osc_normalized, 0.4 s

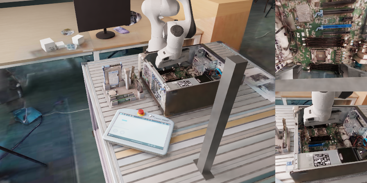R 324 178 119, -31 -9 -95, 62 -78 -12, 78. Camera 1487 402 812, -74 -28 -60, -36 93 0

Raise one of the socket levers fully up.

[-0.004, 0.007, -0.074, 0.000, 0.000, 0.000, -1.00]
